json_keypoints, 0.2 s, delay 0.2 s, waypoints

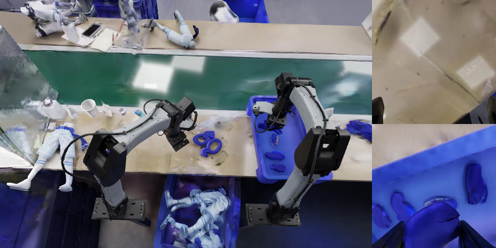R 348 -314 148, -4 0 -100, 95 -30 -4, 48. L 278 106 118, 11 2 -99, -78 -62 -10, 93. Camera -107 48 922, 50 1 -87, 3 -100 1
{"right": {"points": [353.1, -314.3, 268.2, 316.1, -303.4, 149.5, 380.8, -324.0, 147.0]}, "left": {"points": [264.7, 104.0, 237.1, 233.7, 71.5, 112.2, 322.1, 141.1, 123.4]}}

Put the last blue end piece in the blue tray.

{"right": {"points": [362.2, -392.7, 268.3, 349.5, -389.7, 148.3, 372.9, -396.9, 148.2]}, "left": {"points": [262.7, 21.0, 236.3, 240.4, -12.3, 110.0, 320.7, 65.0, 125.6]}}
